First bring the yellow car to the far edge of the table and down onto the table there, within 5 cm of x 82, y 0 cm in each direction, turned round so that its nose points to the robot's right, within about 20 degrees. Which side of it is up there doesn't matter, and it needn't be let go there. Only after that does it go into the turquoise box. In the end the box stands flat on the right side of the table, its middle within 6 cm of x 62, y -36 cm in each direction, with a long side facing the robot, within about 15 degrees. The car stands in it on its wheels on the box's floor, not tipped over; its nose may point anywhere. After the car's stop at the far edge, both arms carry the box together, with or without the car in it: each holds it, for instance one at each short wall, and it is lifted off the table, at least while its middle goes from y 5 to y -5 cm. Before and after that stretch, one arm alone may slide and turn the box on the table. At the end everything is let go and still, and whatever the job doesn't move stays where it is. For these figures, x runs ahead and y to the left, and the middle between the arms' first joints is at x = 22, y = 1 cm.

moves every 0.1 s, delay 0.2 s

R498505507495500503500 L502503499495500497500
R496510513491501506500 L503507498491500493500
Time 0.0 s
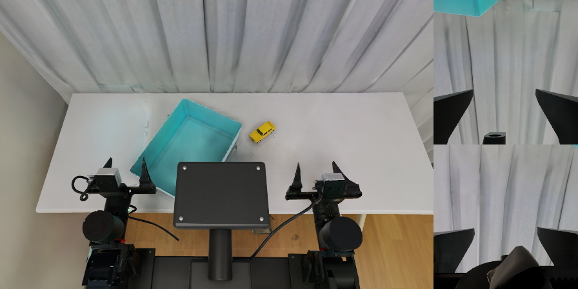C564 R560653311501504600400507500085 L438654315501503600400501501085

R495511519488502510500 L504510497486499490500
R495510523487503512500 L505513496483498488500
R494511525486504513500 L505513496482497487495
R494511525486505513500 L504514496481496487495
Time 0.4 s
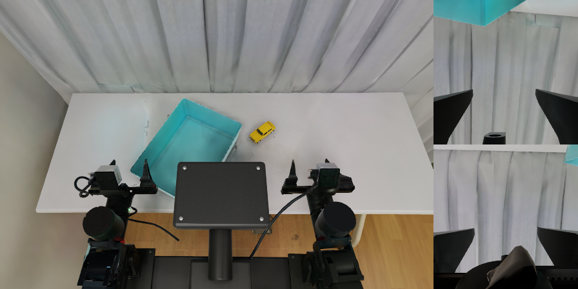C564 R558659317500524597400498501085 L440657314502518598401512500085

R494512525485506512500 L504513496482495487495
R494514525485506512500 L505513495482494487500
R493517525484507512500 L505513495482494488500
R493518524483507512500 L504513495482493488500
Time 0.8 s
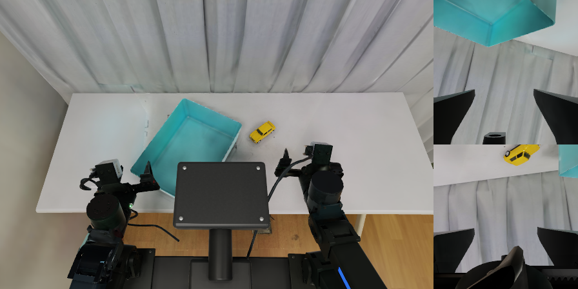C564 R555665326501544590401485508085 L442662312503540591404527491078

R494518523483508511500 L505513495482492488495
R494519523483509511500 L505512495482492489495
R493521522482509510500 L505512496482491490500
R492521522482509510500 L505513495483491490500
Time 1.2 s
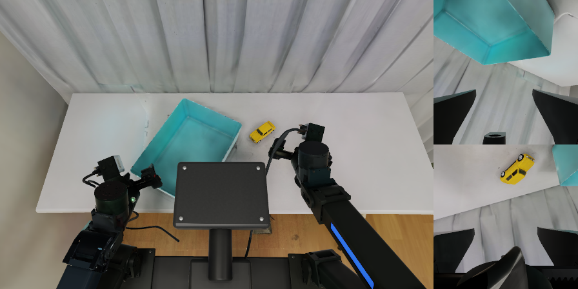C564 R552672336502563578405476521085 L444667311503560580410537476074

R492522521481510509500 L505513495483491490500
R493523520481510509500 L506513495482490490500
R493524520481511508500 L506513495482490491494
R494525519481511507500 L506514494482489492494
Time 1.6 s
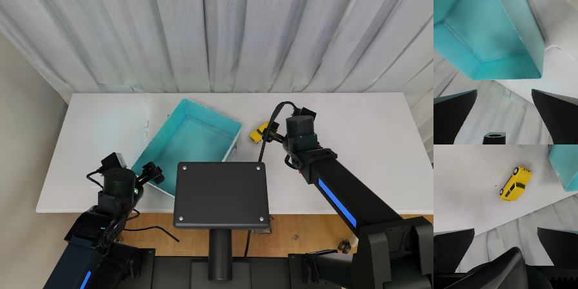C564 R548678345502579561411473538085 L446672309503576564419540457074

R494526519481512506500 L506515494482489493495
R493526518480512506500 L506515494482489493500
R493527518480512505500 L506515494482488494500
R493528516480512504500 L506516494482488494500
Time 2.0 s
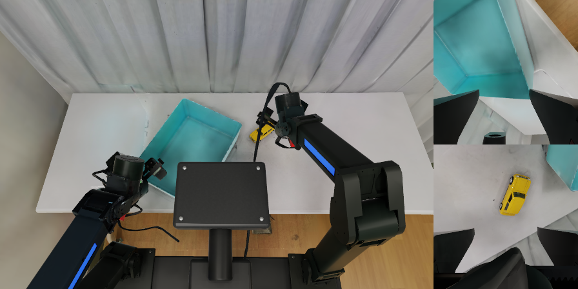C564 R545686355502591541420477555085 L449678308504589545429534438067

R495527513481512503500 L505515494483488495500
R496523510482511502500 L505513495485490497500
R497520507485509501500 L503510496488491498500
R499514500490506500500 L502506497493495499500
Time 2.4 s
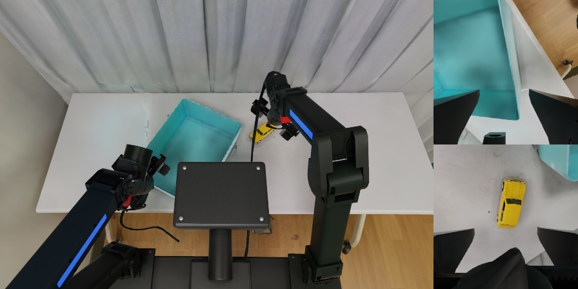C564 R542694363502598522429487569085 L451683306504596526441524423067

R500513498491505500500 L501505497494496499494
R499511502492505500500 L501505497494496499494
R499513502492505500500 L501505496493496500500
R500513499491504500500 L501504497494496500500
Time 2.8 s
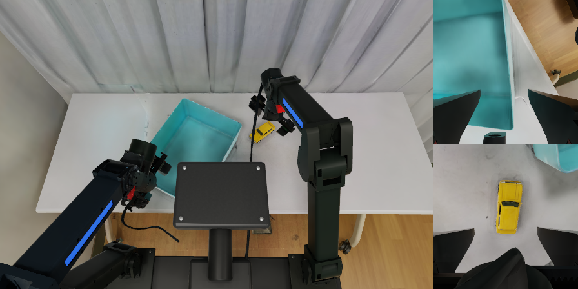C564 R541697366502599513433492574085 L452686306505598519446518418061

R500512499492504500500 L501504497494496500500
R501512498492504499500 L500504497494497500500
R501512498493504499500 L500504496494497500500
R501511497493503499500 L500504497495497500500
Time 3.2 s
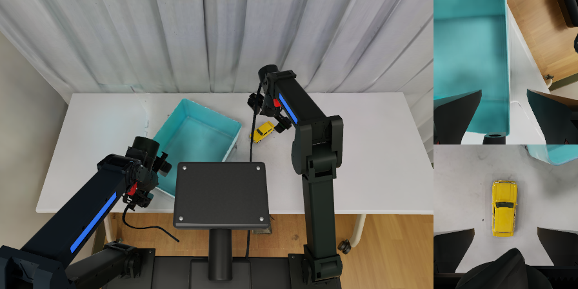C564 R540700369502600507436496577085 L453687305505599513450514414061

R501508496495502499500 L500502497497498500500
R502507495496502499500 L499501498
R502506495497501499500 L499500498
R502506495497501499500 L499501498
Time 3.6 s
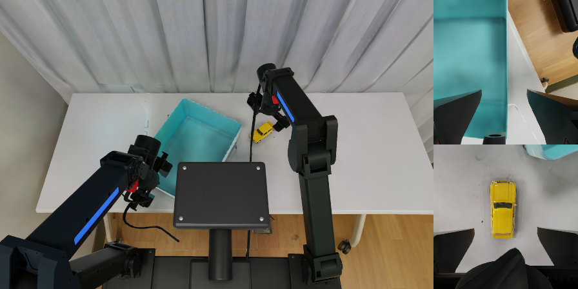C564 R540701369503600504438499578085 L453688305505599510452511413061

R502507495497501499500 L499501498
R502507495497501499500 L499501498
R502507495497501499500 L499501498
R502507495497501499500 L499501498
R502507495497501499500 L499500498
R501505496
R501503498
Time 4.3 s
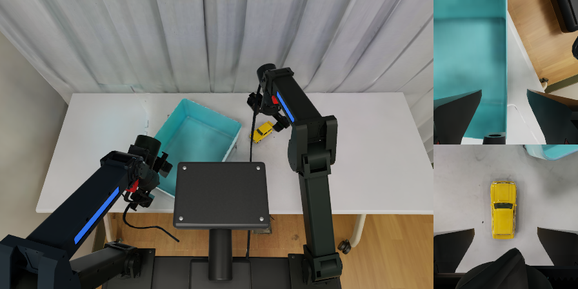C564 R540702369503600502438500579085 L453688305505599509452511413061

hold
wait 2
R501512500503500496500 L500511501500500500494
R502523500506500492500 L501521502500500500494
R500516503506500493500 L501517502
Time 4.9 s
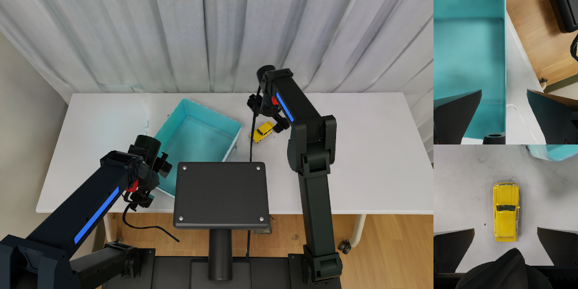C564 R541704367505600501439502579085 L453689304505600509452510413058

R500510508508500494500 L502514504501500500493
R502510507508500493500 L502516504501500500494
R502514505507500493500 L501517502
R500510505506500494500 L501514503
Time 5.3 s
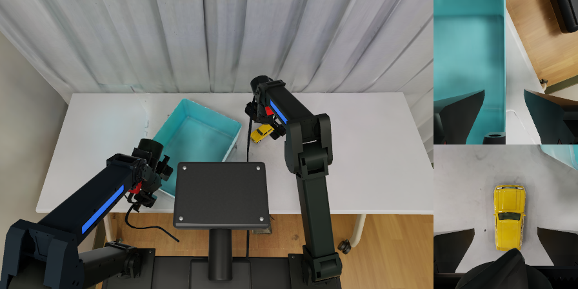C564 R541712367514599507438503579085 L453696305505600508453509412050

R501506506505500496500 L502510503
R501505504504500497500 L501508501
R501506503503501498500 L500507501
R501507502503501498500 L500508500
